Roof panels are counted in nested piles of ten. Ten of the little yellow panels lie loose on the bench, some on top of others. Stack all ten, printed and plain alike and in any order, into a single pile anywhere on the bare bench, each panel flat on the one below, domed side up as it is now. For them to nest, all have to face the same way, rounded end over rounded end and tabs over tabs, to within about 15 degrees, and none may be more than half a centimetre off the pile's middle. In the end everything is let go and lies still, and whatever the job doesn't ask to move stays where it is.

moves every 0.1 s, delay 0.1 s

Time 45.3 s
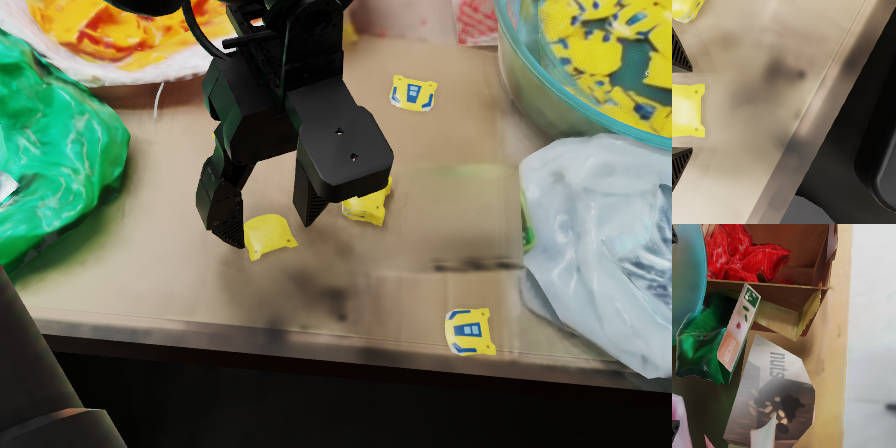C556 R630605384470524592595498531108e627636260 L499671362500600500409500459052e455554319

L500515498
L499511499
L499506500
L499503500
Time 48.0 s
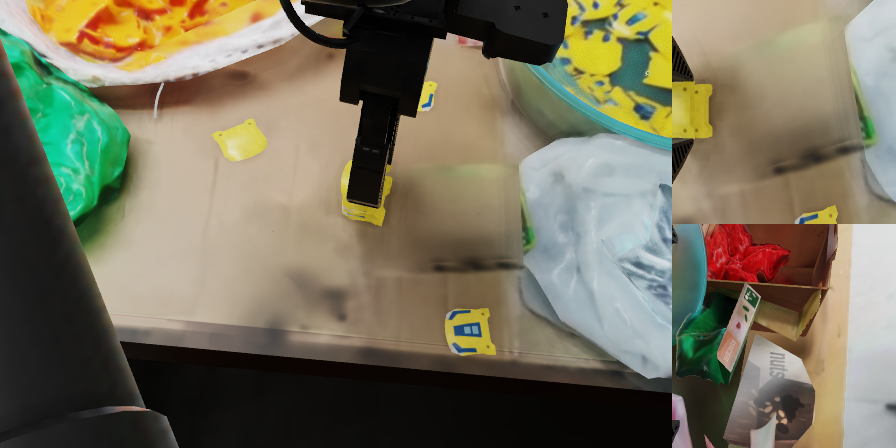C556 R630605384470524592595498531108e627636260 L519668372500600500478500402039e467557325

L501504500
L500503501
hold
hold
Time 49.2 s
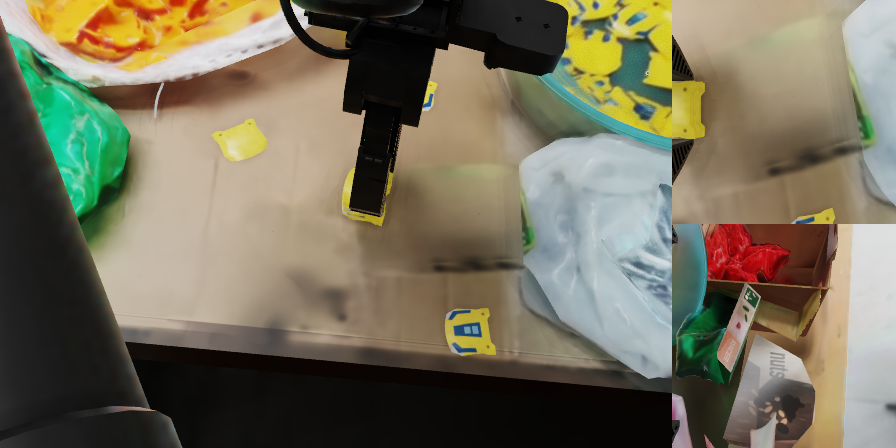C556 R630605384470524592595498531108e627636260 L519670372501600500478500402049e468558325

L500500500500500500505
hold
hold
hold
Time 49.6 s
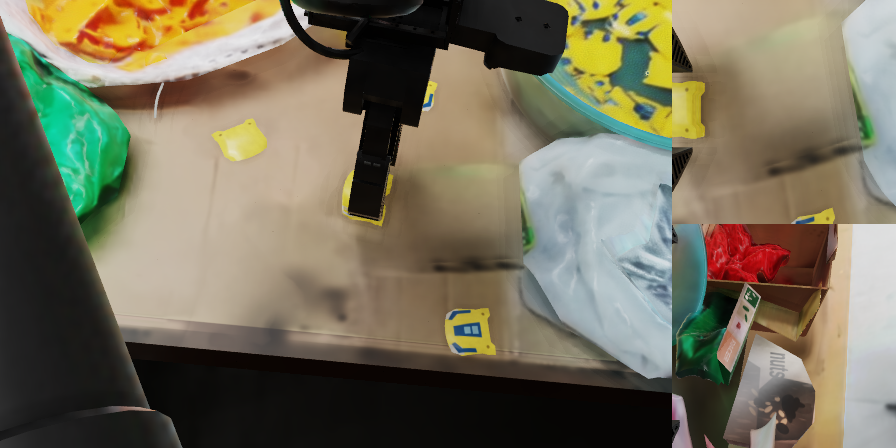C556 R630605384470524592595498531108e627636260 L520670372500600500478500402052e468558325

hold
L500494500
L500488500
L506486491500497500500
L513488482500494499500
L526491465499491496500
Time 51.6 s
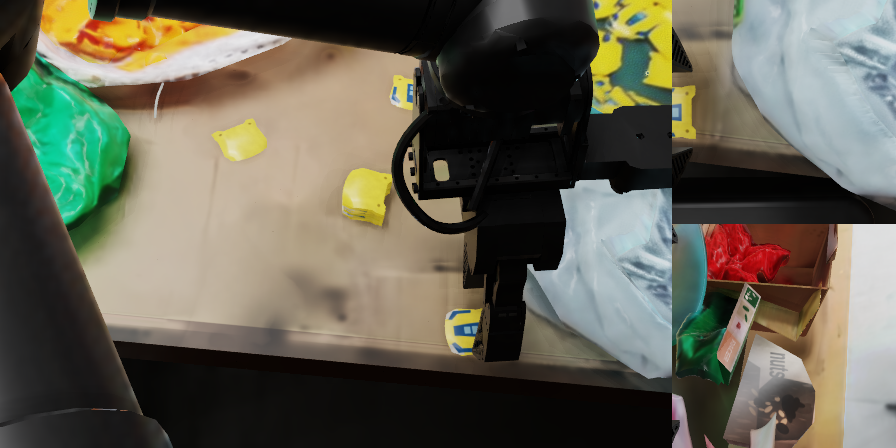C556 R630605384470524592595498531108e627636260 L541672343509600501506501400052e468569325

L499511498
L500506500
L500503500
L500501501500500500479
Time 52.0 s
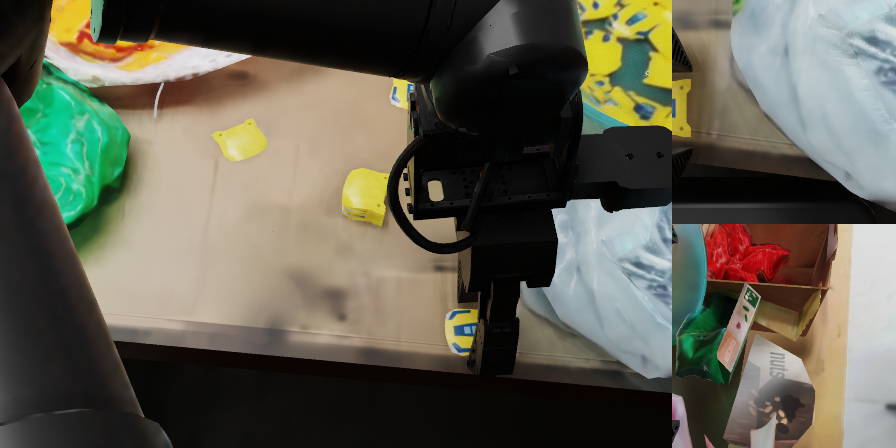C556 R630605384470524592595498531108e627636260 L541675342509600501507500400052e468571325

L500501501500500500479
L500501500500500501483
L499499500500500501492
L500495500500500500492
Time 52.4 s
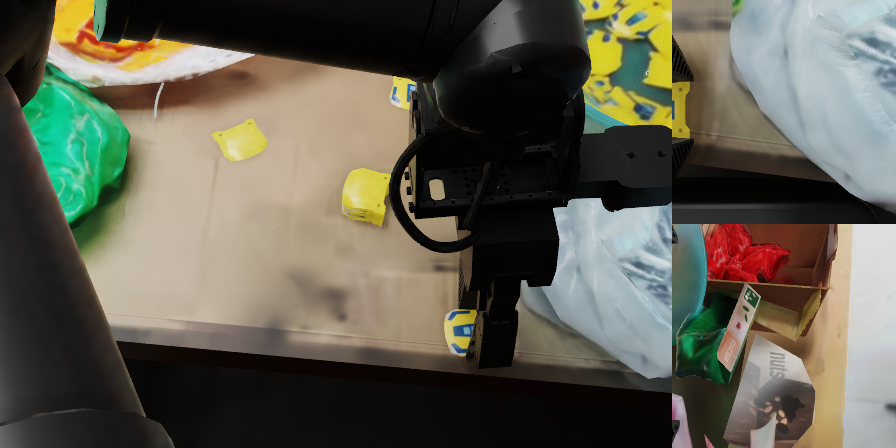C556 R630605384470524592595498531108e627636260 L541675342509600501507500400039e468571325

L499491500500500500492
L493482510500502500490
L487474519500503500490
L475474538501507500490
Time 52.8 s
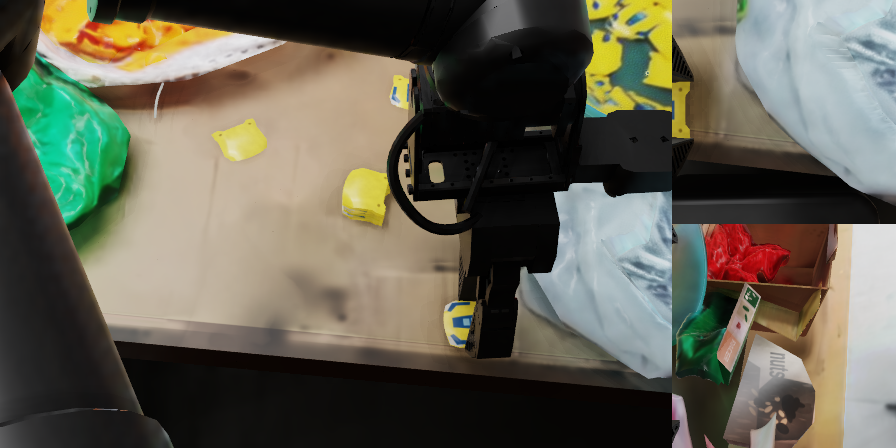C556 R630605384470524592595498531108e627636260 L538669345509600499504499400039e467566325

L467479548501511500490
L459490554501513501490
L459498553501514501490
L466505541501509501490
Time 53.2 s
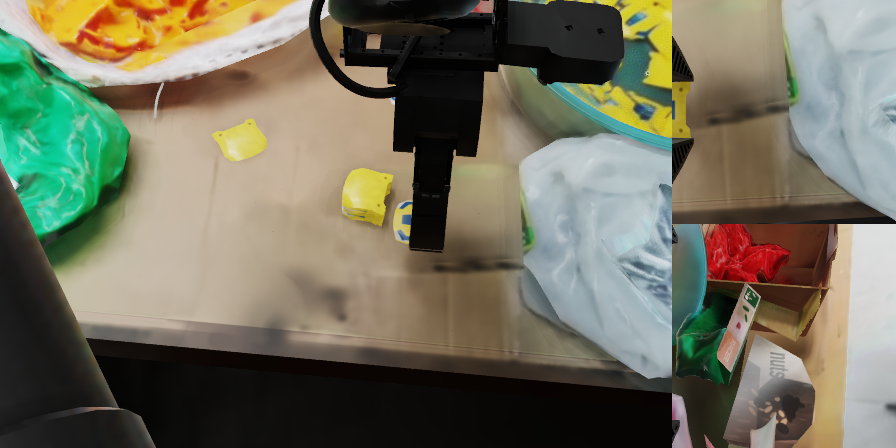C556 R630605384470524592595498531108e627636260 L526664364509600498483500401039e463558323

L475507530500505501490
L488505514
L495503504
hold
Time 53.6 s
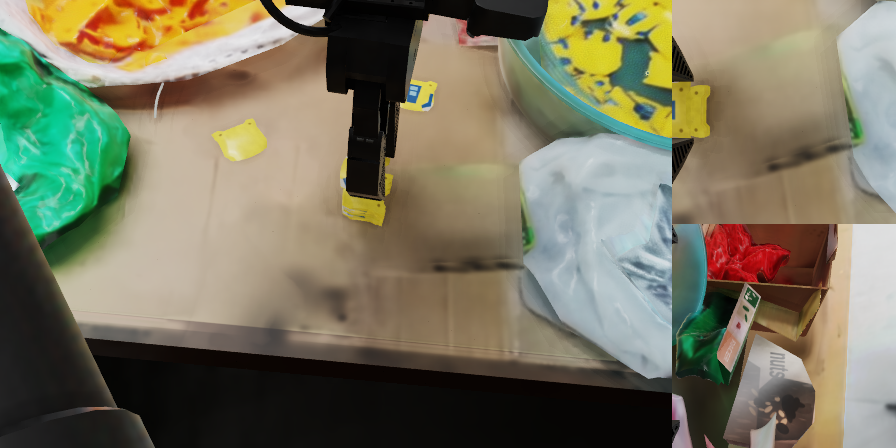C556 R630605384470524592595498531108e627636260 L519665372509600498479500402039e462559323

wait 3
L502506499
L503511498
L502509499
L500505500
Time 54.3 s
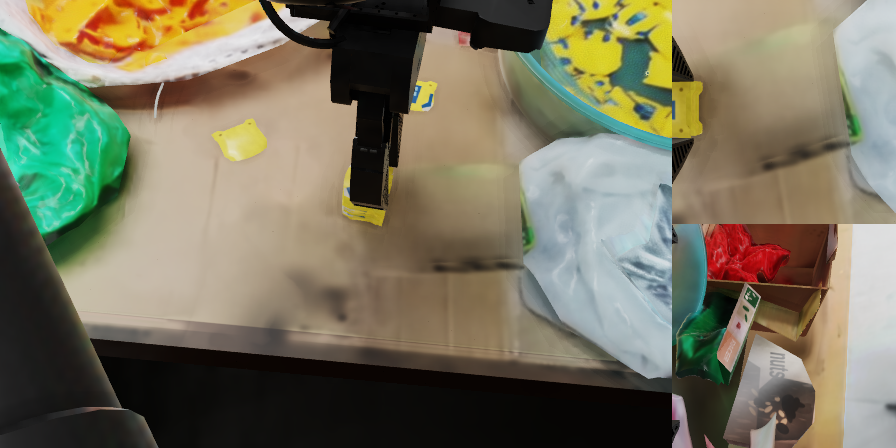C556 R630605384470524592595498531108e627636260 L520668371508600497479499402039e463560323

L500502502
L500502501
hold
hold
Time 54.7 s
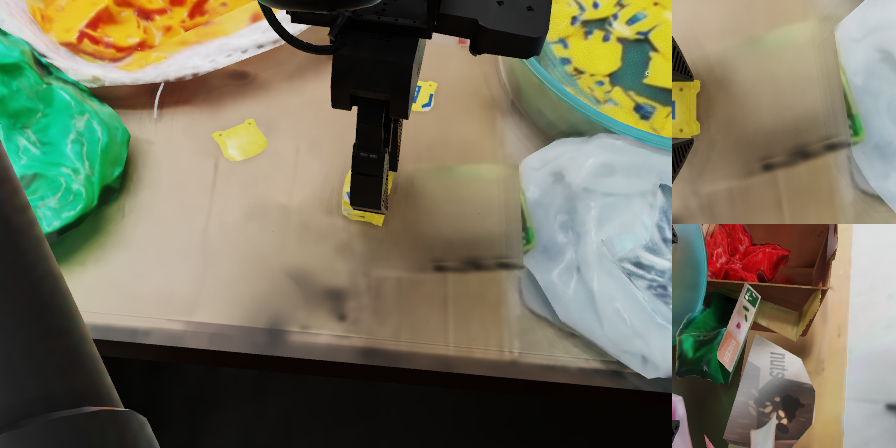C556 R630605384470524592595498531108e627636260 L520669371508600498479500402039e463561323

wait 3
L500501501
L500501500500500500514
L500500500500500500514
L500500500500500500511
L500500500500500500505
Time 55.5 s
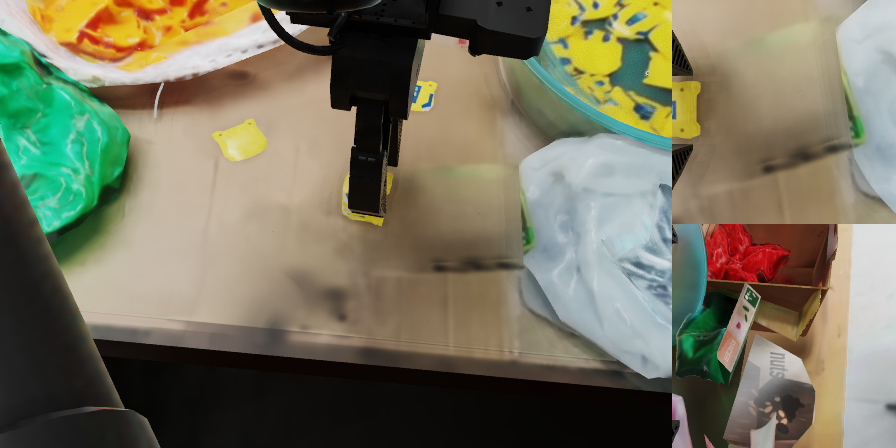C556 R630605384470524592595498531108e627636260 L520669371508600498479500402051e463561324

hold
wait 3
L500494500
L500488500
L502485506500491497500
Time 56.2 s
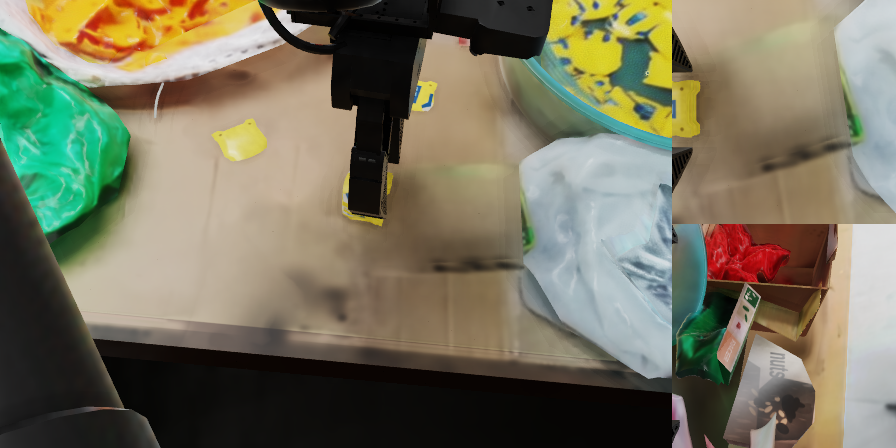C556 R630605384470524592595498531108e627636260 L520667371508600498479500402052e463561323

L504485513500481495500
L507489524501466490500
L511492531502455486500
L510494534503450486500
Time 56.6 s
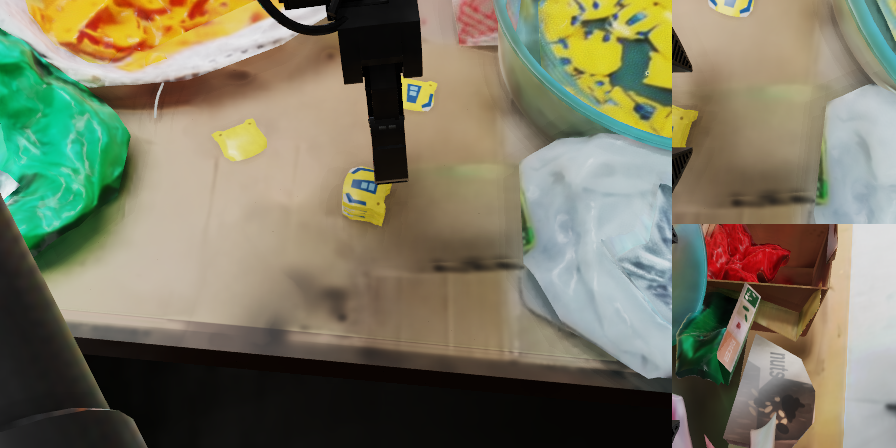C556 R630605384470524592595498531108e627636260 L523663380520598506524501403052e460563322

L512494532505453488500
L508496519503472492500
L506502517501474496500
L504504515500476499500
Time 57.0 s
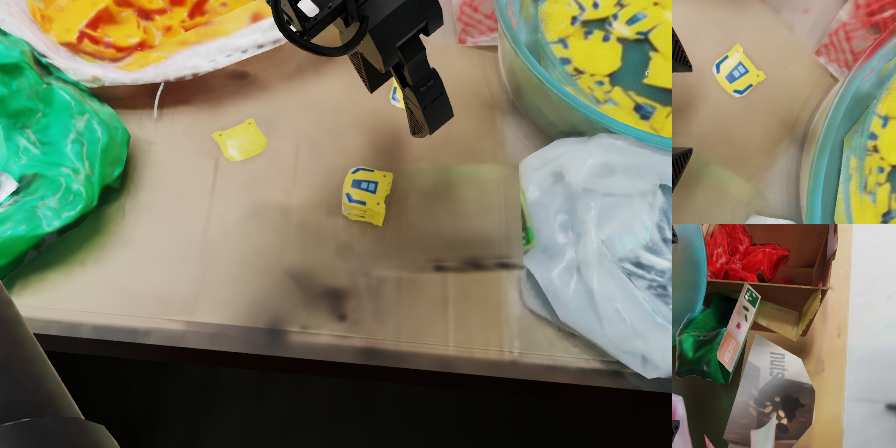C556 R630605384470524592595498531108e627636260 L525662390523594524570502429052e458573321

L508507517499472499500
L504506515499476499500
L506510519492476502500
L507513528487470506500
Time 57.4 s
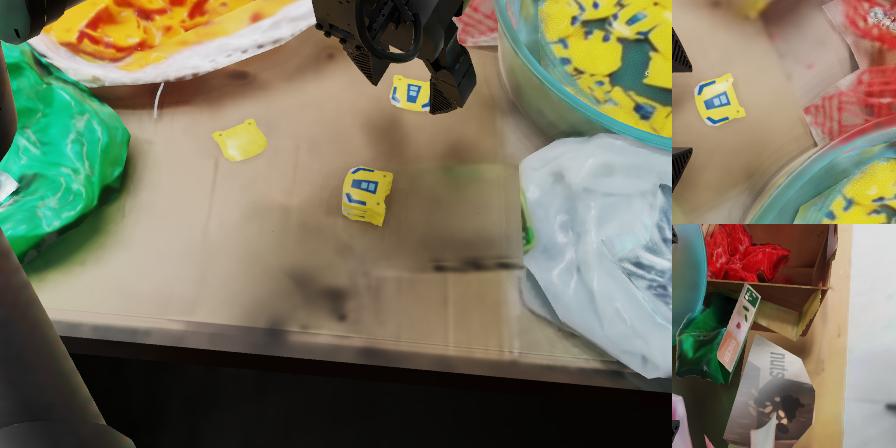C556 R630605384470524592595498531108e627636260 L527665396512596525591500458052e468579323

L509513527490476504500
L499515521494484502500
L494509511497492501500
L498502504
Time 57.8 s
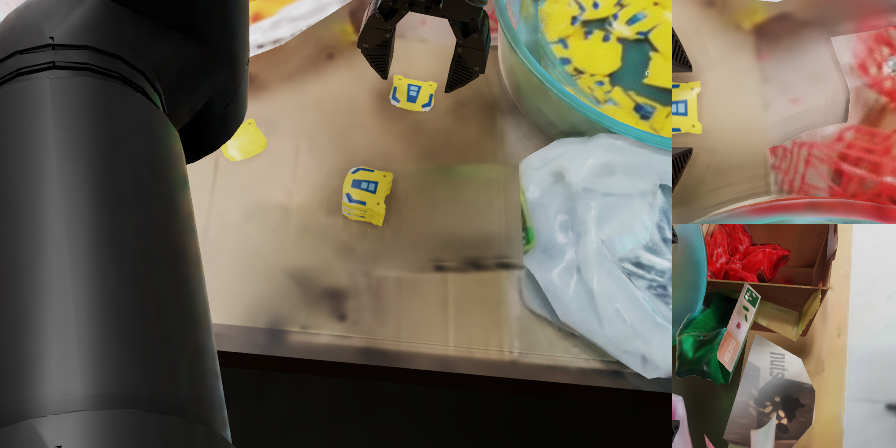C556 R630605384470524592595498531108e627636260 L530670404504598517598500480052e488580328

L498499501
hold
hold
hold
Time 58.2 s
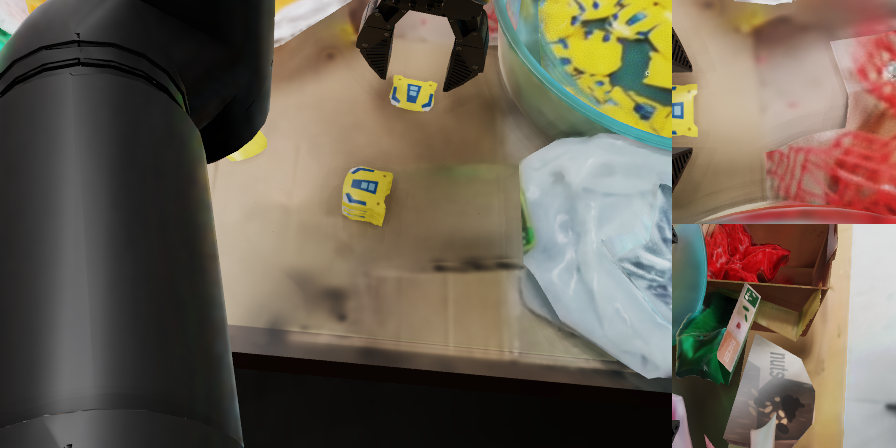C556 R630605384470524592595498531108e627636260 L530670404503598517598500480052e490580328

hold
L500504500
L500509500
L500511500
L501510499
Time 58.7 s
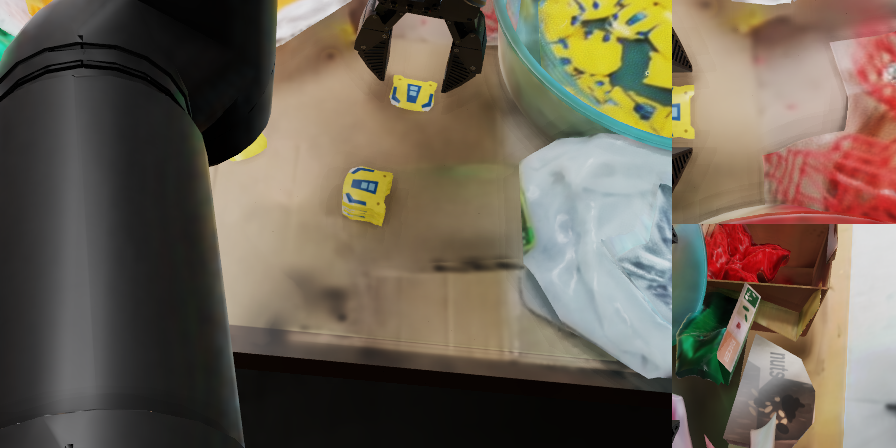C556 R630605384470524592595498531108e627636260 L530673404504598517598499481052e491580328

L500508499
L499507499
L500505499
L500503500
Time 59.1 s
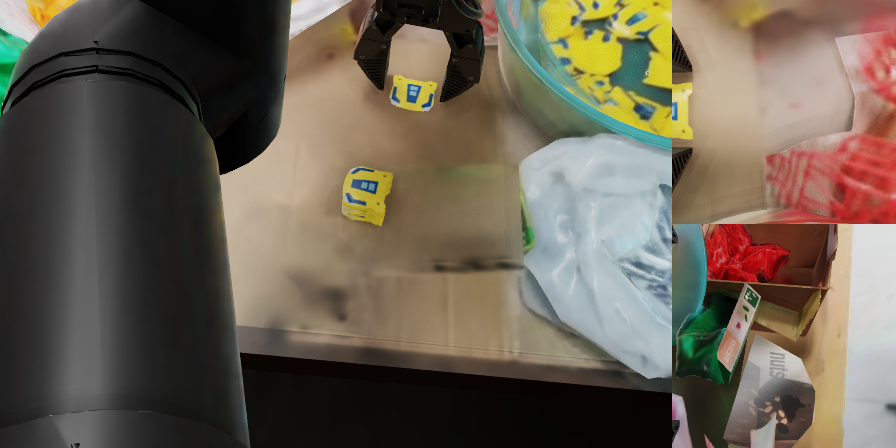C556 R630605384470524592595498531108e627636260 L530674404504598517598500481052e492581328

L501503499500500501479
L500503499500500501479
L501502499500500500483
L501502499500500500492
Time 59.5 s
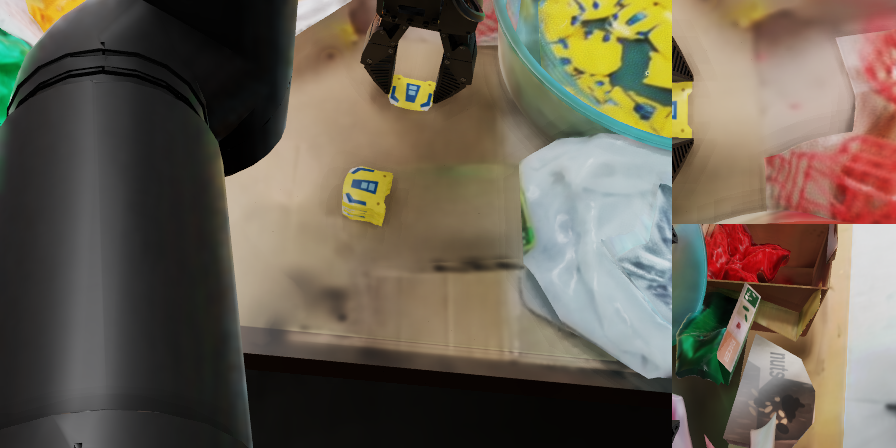C556 R630605384470524592595498531108e627636260 L530675404503598517598500481039e492581328

L500498499500500500492
L500494499500500500492
L498483494500508500490
L497475489500515500490
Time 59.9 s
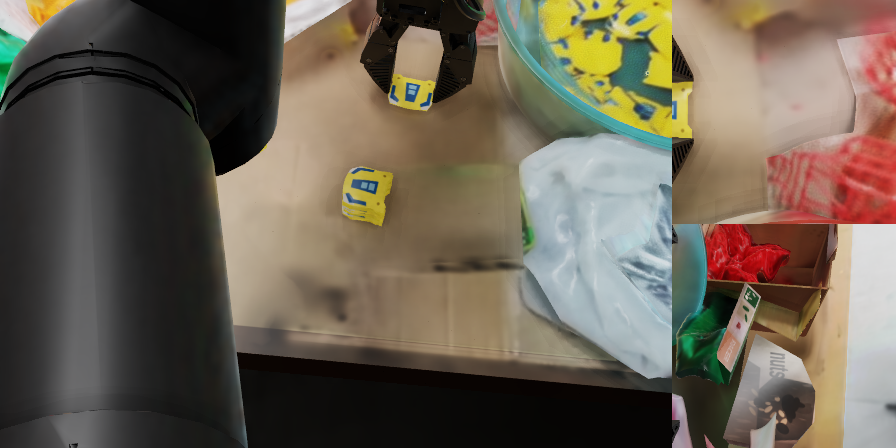C556 R630605384470524592595498531108e627636260 L529671402505599516597500474039e486578328

L493476481501529500490
L491482472501541500490
L488485466500546501490
L490486465500546501490
